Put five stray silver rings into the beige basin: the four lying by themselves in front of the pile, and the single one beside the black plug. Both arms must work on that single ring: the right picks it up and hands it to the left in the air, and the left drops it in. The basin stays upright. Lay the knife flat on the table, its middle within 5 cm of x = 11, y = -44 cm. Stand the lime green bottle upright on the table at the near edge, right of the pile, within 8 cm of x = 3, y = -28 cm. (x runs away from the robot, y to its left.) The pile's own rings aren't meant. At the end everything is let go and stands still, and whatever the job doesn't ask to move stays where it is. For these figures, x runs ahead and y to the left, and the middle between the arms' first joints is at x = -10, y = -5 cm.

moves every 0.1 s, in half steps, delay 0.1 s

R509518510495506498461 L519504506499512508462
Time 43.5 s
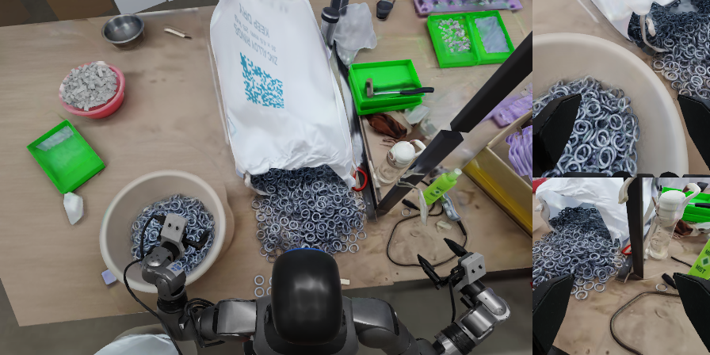C568 R598715287454529584588504546082e580709223 L447719306534560572592496460082e441716245

R516534523490512493461 L537506514496524518462
R530564542481524489474 L564512520494536528476
R537582554473530486493e507504523 L579520520492544533495
R539604570464538486500e512508538 L588536513486548536500
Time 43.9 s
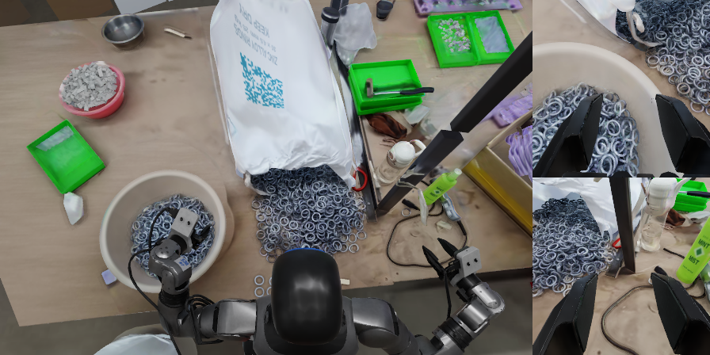C568 R601722292463536586592504538044e581710226 L454720309537565566585505447045e440714248

R537616580460542487500 L593546508484548537500
R527618591457544489500 L595560499485550535500
R521620590452544490500 L594572491485550533500
R513606583455538493500 L590586479494552528500
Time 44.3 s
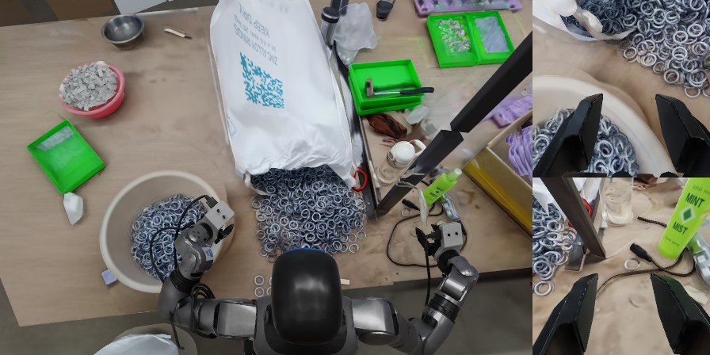C568 R606740308487556582599504514044e582713237 L469728311539578549564516425044e439711256

R507600569457536494500 L587592473499556526500
R503578547465528495500 L582594453510554513500e508524462
R500558535473520497500 L579590441517552501500
R500534515484510497500 L572574412517534481500
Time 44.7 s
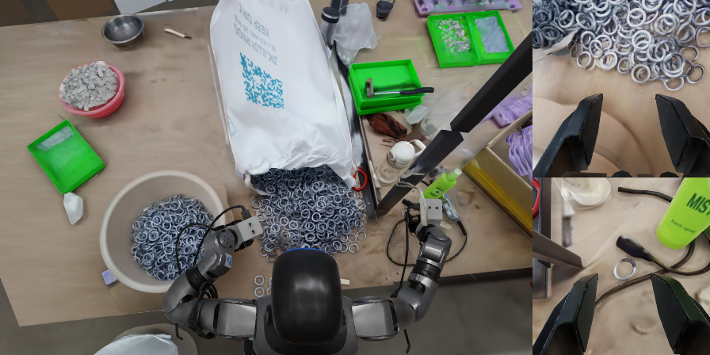C568 R607753320502571571600503494044e581715253 L482743306540584537538521410044e441714256

R499516508493502497500 L567550403518518469500
R498502504 L554522395510494463500
R499496508 L548500397504480458500
R498494510 L535492406496468461500
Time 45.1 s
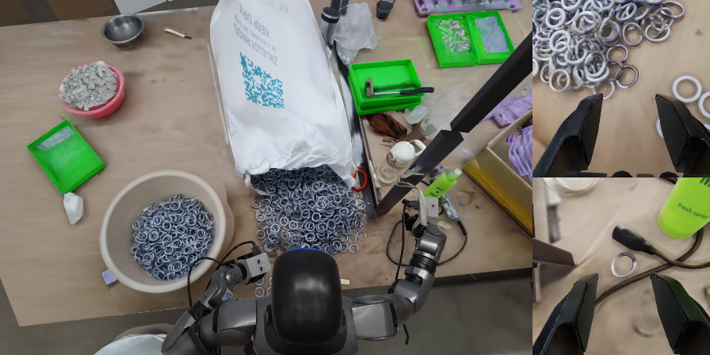C568 R607758321505576565599503489043e580715257 L491757286554577533532518407044e443715233

R499494508 L530490417492464464500
R499494508 L523498443491470472500
R499494506 L519508458492476479500
R500494504 L517504477494488484500
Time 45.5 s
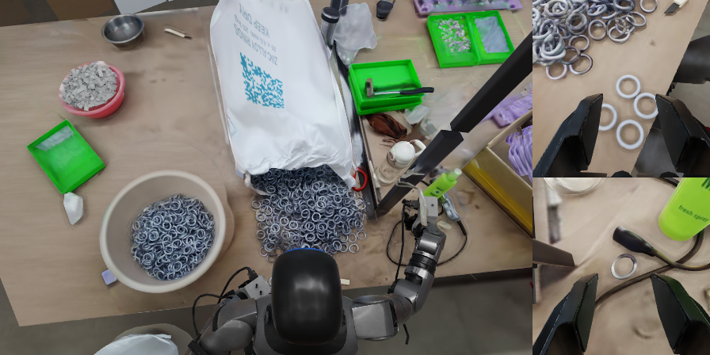C568 R607758322505576565599502490043e580715257 L495759269560568542554505416044e448707214

R501496503 L514498484496494489500
R501496503 L512494492497498492500
L512494492497498492500
L512494492496498494500
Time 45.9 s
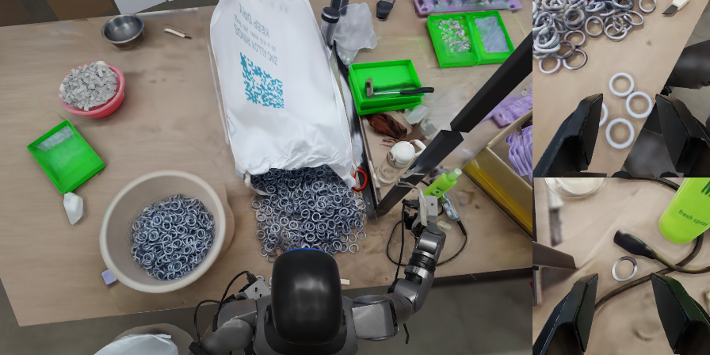C568 R607758322505576565600501490043e580714257 L495760268560567544557503418044e450706213

L512494492496498494500
L510494493
L508496497
L504498500
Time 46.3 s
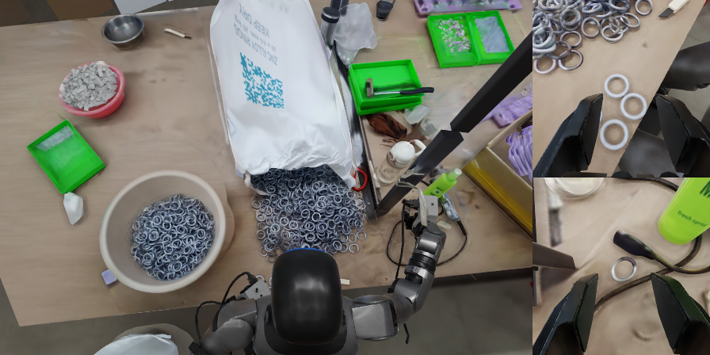C568 R607758322505576565600501490043e580714257 L496759267561566543557500418044e450706212

hold
hold
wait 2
R502510510 L502512496492500514500
R504518521 L503524493481500529500
